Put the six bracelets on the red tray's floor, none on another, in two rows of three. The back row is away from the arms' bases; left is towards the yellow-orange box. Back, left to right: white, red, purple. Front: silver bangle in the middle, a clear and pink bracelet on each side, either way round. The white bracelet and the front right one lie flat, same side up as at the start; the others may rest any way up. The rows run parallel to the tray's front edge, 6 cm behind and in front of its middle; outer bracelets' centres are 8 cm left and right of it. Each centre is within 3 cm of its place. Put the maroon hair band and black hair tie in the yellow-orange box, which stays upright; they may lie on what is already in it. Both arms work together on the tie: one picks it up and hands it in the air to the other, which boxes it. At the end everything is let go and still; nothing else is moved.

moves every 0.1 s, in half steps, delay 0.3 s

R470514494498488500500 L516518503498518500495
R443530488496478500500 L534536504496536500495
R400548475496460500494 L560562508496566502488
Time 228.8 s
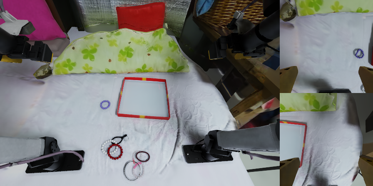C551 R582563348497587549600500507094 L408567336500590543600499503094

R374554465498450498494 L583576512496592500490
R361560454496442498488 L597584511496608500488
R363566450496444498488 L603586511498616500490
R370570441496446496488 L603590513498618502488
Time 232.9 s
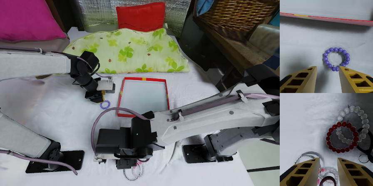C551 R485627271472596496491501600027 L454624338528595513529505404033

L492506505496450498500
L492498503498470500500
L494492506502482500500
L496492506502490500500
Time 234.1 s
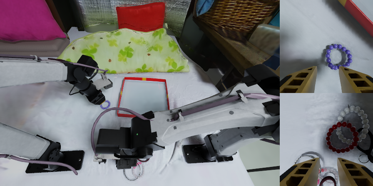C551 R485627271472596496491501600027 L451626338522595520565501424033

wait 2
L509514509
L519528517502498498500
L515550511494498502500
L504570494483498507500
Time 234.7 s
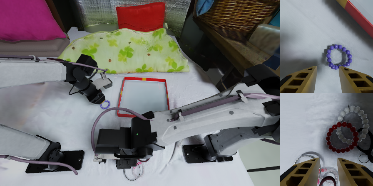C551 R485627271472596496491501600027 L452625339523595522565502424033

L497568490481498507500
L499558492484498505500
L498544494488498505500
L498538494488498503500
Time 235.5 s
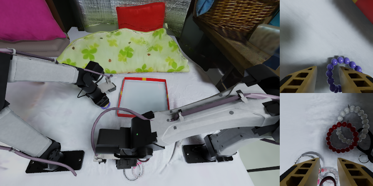C551 R485627271472596496491501600027 L454637341521596517566499425033

L498510494496500502488
L498508494496500502488
L498508494496500502488
L498508494496500502490
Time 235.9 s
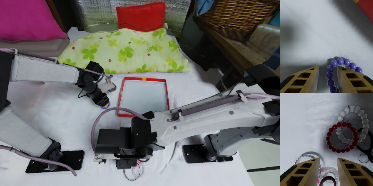C551 R485627271472596496491501600027 L454637341521596517566499425023

L498500494498500502492
L498490494500500500493
L498478496502500498495
L500466496506500498495
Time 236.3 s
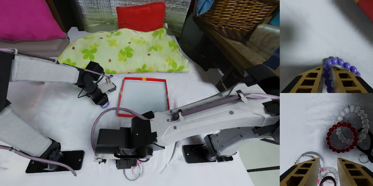C551 R485627271472596496491501600027 L454637341521596517566499425012

L502450500510500497504
L502440502512500495500
L502430504512500495500
L502420506512500495500
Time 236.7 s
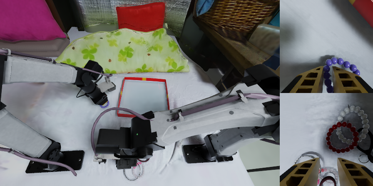C551 R485627271472596496491501600027 L454633340521596519566500425011

L505436512510500495500
L510452525512500495500
L508468523508500497500
L507476519506500496500
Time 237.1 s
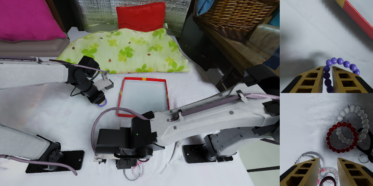C551 R485627271472596496491501600027 L453624338522595522566502425012

L507476519506500496500
L507476521506500496500
L507480517506500496500
L505488508
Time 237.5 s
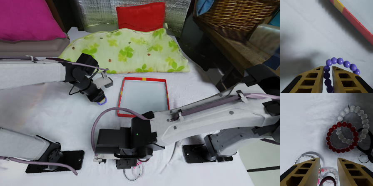C551 R485627271472596496491501600027 L453623339523594524566503425012

L502494502
L502496502
L502496502
hold
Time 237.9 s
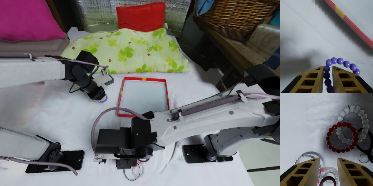C551 R485627271472596496491501600027 L454621340524594526566504425012

hold
R472506498502486502500 L531498510504500494500
R444514496502470506500 L561498522509498491500
R448520496502474502500 L604500535503494490500
R466516498500482502500 L629512543488490495500
R480514499498492500500 L641520550484484499500
R482516501 L641522552486480501500
R484518501496498498500 L639522552494478500500
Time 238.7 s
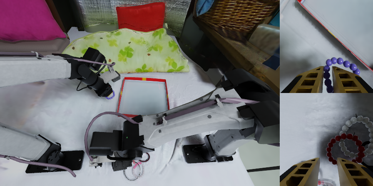C551 R481633270475597495479499598027 L473618347531591528564501424012

R488516501 L638522556502478498500
R488512499498500498500 L637526554500478502500
R492516499 L636528556497478508500
R494518502 L636534558506478500500
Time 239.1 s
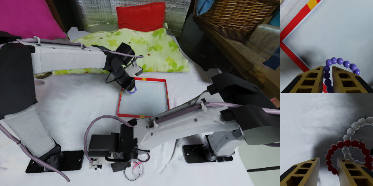C551 R480636270476597495478499597027 L497617355533590527568498426011

R498518504 L636538562517480489500
R502516504498500496494 L593570545515482491500
R502512504498500496494 L554602532510486497500
R504510504498500496488 L511610515502488506500
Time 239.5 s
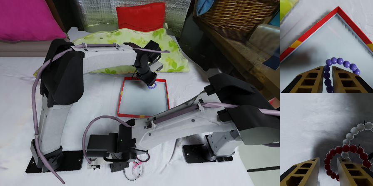C551 R479636270475597495478499597027 L524617364535587533572497431011

R506508502498500496488 L490604503495492514500
R506508502498500496491 L478588496493492516500
R506510500498500494493 L478576494493494516500
R506500500498500496494 L478570494493496514500
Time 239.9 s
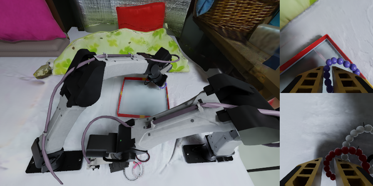C551 R478636270474596495477499597012 L534624368540582540574496433011

R506490500498500498495 L478568496495496514500
R506478502498500502495 L478566494495496514515
R504464502498500506504 L478566494495496514515
R502444502497500510500 L478556492493496514509
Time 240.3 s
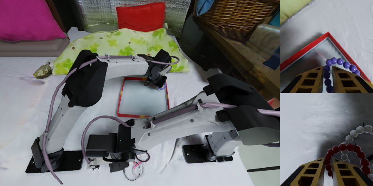C551 R478636270474596495477499597009 L533625368539583540575496434011

R500424500497500514500 L486530495497498508500
R494402500497500518500 L494496498
R490388501497500520500 L496474500
R484408501497500520500 L498474502
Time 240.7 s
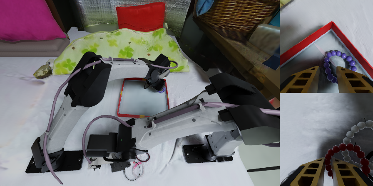C551 R480634270476597495477499597009 L531633367534586538576499435025

R476428500497500520500 L502472504
R482448501497500514500 L506470504504500494500
R486454501497500512500 L506470506504500494500
R484454501497500512500 L504470504504500494500
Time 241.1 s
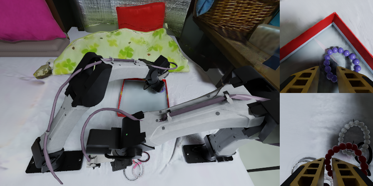C551 R480626270472596495477499597009 L530633367533587537576499435025

R484456501497500512500 L506470504504500494500
R486460501497502512500 L506472502504500496500
R492472501497502508500 L506472504504500496500
R498488502 L504472504504500496500
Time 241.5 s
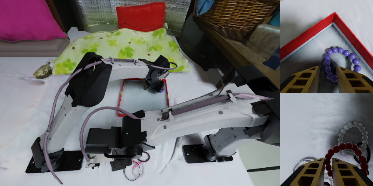C551 R480624270471595494477499597009 L530633367533587537576499435025

L504474504504500496500
L504480504
L502492502
hold
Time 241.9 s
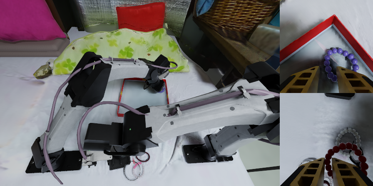C551 R478620270467594493477499597009 L530631367534586538576499435025

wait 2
L502492502502500498500
L502482502
L502464502504500496500
L502446500504500494500
L461442489491492507500
L419446478476484522500
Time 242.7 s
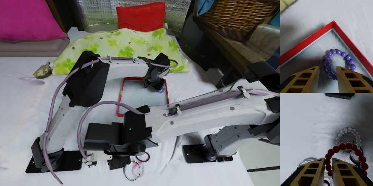C551 R478620270467594493477499597009 L530629367534585539576499435025

L384456472479474517500
L361462480490466505500
R512502531500510494500 L332476470490462503500
R522502562501518488500 L322492459485460507500
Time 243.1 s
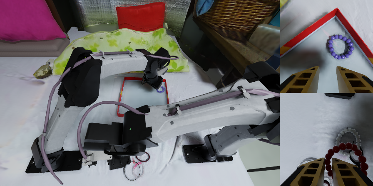C551 R478620270467594493477499597009 L521621362524592532579500439025

R536500609501534486500 L325504453479462509500
R540496635501542488500 L327512450475462512500
R545492652500548496500 L327512446471464512500
R547488654502550504500 L330510444471464510500
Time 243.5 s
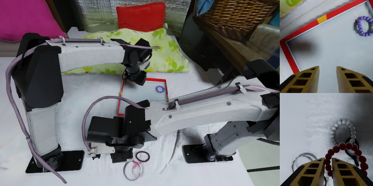C551 R484622282475597497491501600009 L491612356516594532591499458025

R553490652504548504500 L338510442472466506500
R560500649502548502500 L346510441470468504500
R564512647500546498500 L381514449472476500500
R562512649500546498500 L413520458476484498500
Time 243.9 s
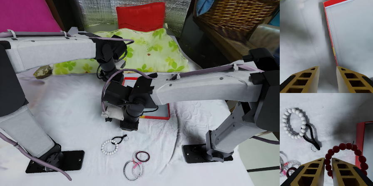C551 R491619311475597505522501598009 L462609349504597524598501479025

R555512650498544494500 L458526467482496499500
R549514654495544492500 L482530471484502499500
R547522652502544500500 L496528476484504499500
R547528650511544509500 L496528476486504499500
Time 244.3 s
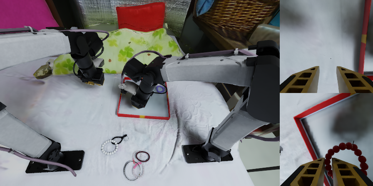C551 R501619334477597511547501588009 L448607346501598519600501491025

R535560603508532505500 L496528478486504499500
R520592560498520496500 L495528480486504499500
R511596519491508489500 L497522484490502499500
R506586498489502487500 L499516490492502499500
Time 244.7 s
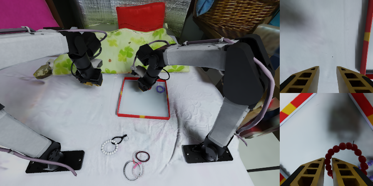C551 R509621360476595521568501573009 L448608344501599517599500490025

R506556494493500491500 L501512492494500500500
R504538494494500494500 L500508498
R505530492496500494500 L498508498
R505530492496500494500 L498508500
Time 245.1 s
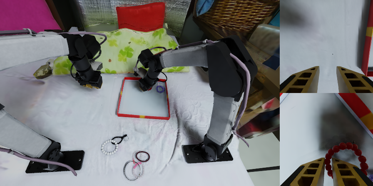C551 R509631363479596519570502571009 L448609343503599514599499489025

R505530492496500494517 L498508500
R505530492496500494517 L500506500
R507522492496500494510
R507510492
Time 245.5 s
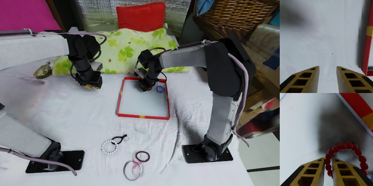C551 R509631363479596519571502571015 L448610342502599513599499489025

R506492494502500498500
R506482494
R506482494
R506482496
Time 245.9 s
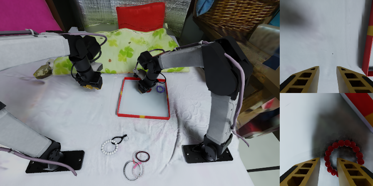C551 R509633363480596518571502571025 L448610342502599512599499489025

R504482498
R504482498
R504482498
R504482498
R502482498
R500484500
R500492498
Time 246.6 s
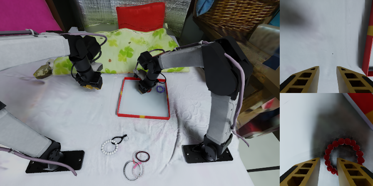C551 R510633362481597518571501571025 L448610342502599512599499489025

hold
R500502496
hold
hold
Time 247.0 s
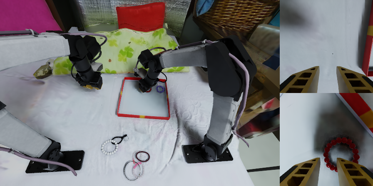C551 R510631362480596519571501570025 L448610342502599512599499489025

hold
R498490500502500502500
R498480500504500504500
R498464500506500504500
R498452500508500507500
R491452461496506496500
R483456425483512487500
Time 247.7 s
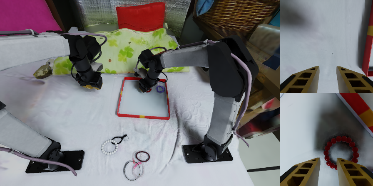C551 R510628362479596520571500570025 L448610342502599512599499489025

R468468385485520489500
R453472378496528498500
R458478359500534500500
R471494344494538498500
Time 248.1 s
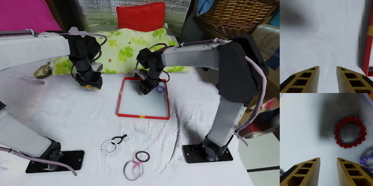C551 R510624348488599511572501569025 L448610342502599512599499489025

R477506342492542493500
R477508344490546493500
R475506346490548493500
R473504344490548495500
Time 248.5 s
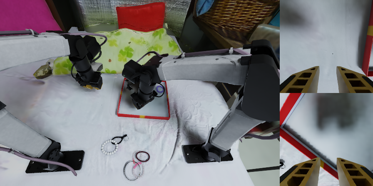C551 R503620320491599511578500562025 L448610342502599512599499489025

R471502344490548495500
R467502341490548495500
R459504345486548505500
R449508342483548517500
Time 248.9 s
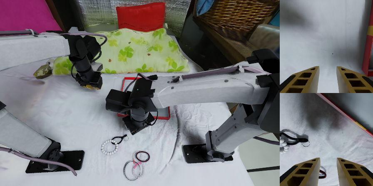C551 R500621292498600507586498550025 L448610342502599512599499489025

R461524379481542513500
R470536412483534507500
R485538457490524497500
R495534484494516494500
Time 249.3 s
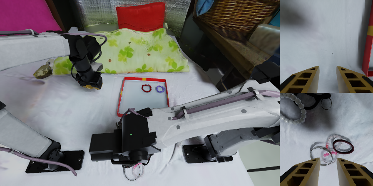C551 R495620266492600502593506536025 L448610342502599512599499489025

R501528492497508492500
R500524494496504494500
R500524496496502494500
R500524496499502492500
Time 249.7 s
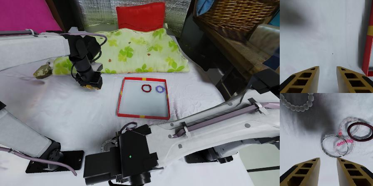C551 R493622262490600499596510526025 L448610342502599512599499489025

R500520496498502494500
R498512498
hold
hold
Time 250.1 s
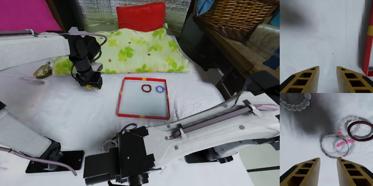C551 R494625262494600499597507525025 L448610342502599512599499489025

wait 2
R478516494500498496500
R461532489501498492500
R461536489503498492500
R471526492
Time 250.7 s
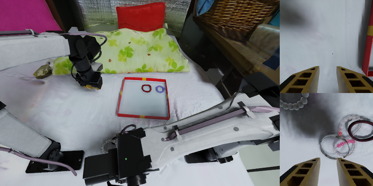C551 R494626261495600498597506525025 L448610342502599512599499489025

R478514494500498500500
R482514495
R484518495500498500500
R486518495500498498500
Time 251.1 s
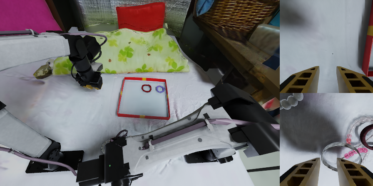C551 R491635261502600499597499525025 L448610342502599512599499489025

R490516497
R490516497
R492516497
R492516497502498498500
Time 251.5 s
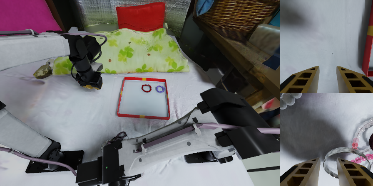C551 R490637260502600499597498525025 L448610342502599512599499489025

R492514497502498498492
R494510498500498498492
R498508498502498498486
R500506500502498498488
R502508500502498496491
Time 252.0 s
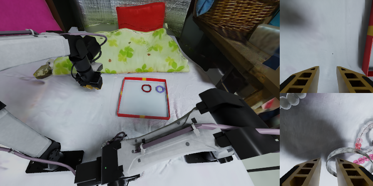C551 R489637260501600499597499525018 L448610342502599512599499489025

R502508500
R502506500
R500506500
R500498500500498500500
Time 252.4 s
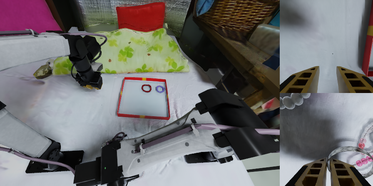C551 R488637260501600499597500525003 L448610342502599512599499489025

R500490500
R502476500500498504498
R500464500499498508498
R498444500499498512498
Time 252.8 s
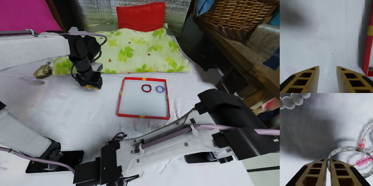C551 R488637260501600499597499525002 L448610342502599512599499489025

R498424500497498516498
R492400499497498520498
R488384497496498524498
R480406497496498522498
R478430496497498520498
R484450497497498516498
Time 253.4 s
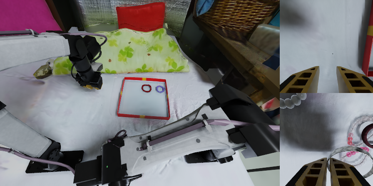C551 R491630260501600499597499525002 L448610342502599512599499489025

R488456499499498514498
R488456499499498514498
R488456499499498514498
R488460499499500512498
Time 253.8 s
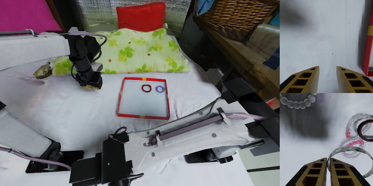C551 R489626260498600499597502525002 L448610342502599512599499489025

R490472499499500510498
R496488500
hold
hold
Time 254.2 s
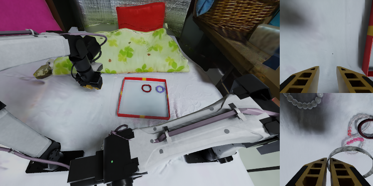C551 R488621260493600497596508525002 L448610342502599512599499489025

hold
hold
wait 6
R508504531501498492498
R514504559503498488498
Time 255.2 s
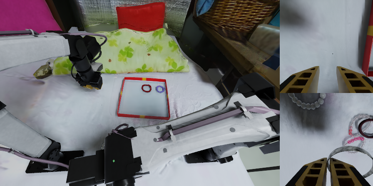C551 R488620260492600498596508526002 L448610342502599512599499489025

R521504606503496484498
R522502640501496482498
R527502656501494490498
R525502658500488500498
R529504656498484502498
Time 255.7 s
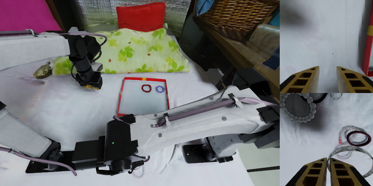C551 R492621277502600499597498524002 L448610342502599512599499489025

R539506657498484498498
R541510655498482498498 L510504475500508500500
R537510655498482498498 L520508449500516500500
R527520652504482506498 L533512406500530500500
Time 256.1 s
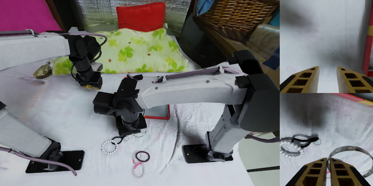C551 R496620301501600499597499523002 L448610342502599512599499489025

R524534648509482511498 L546504383504538498500
R519570598502484502498 L552504367506544496500
R519600549493486489498 L552510365506546496500
R515604511485490481498 L550516363504544498500
